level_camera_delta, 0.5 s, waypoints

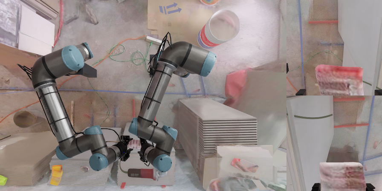R -53 1023 -297, 43 90 -1, 0 1 100, 59. L -4 1020 -296, -35 94 0, 0 0 -100, 88. Camera 1183, 2 100 0, 100 -2 0

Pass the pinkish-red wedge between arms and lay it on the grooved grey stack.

R499502501501500501461 L549451500499500500500
